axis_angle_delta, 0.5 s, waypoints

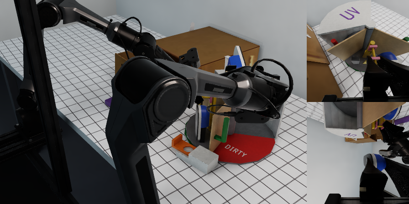R 374 -149 271, 58 77 -27, -80 60 1, 34. L 380 -19 139, 56 -43 -71, -62 -79 -1, 20. Camera -207 -587 626, 51 68 -53, 80 -60 0

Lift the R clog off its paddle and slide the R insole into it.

right gripper: 0.0
left position: -4.1 3.3 0.9; rotation: -0.77 0.12 0.63 0.3; gripper: 0.0
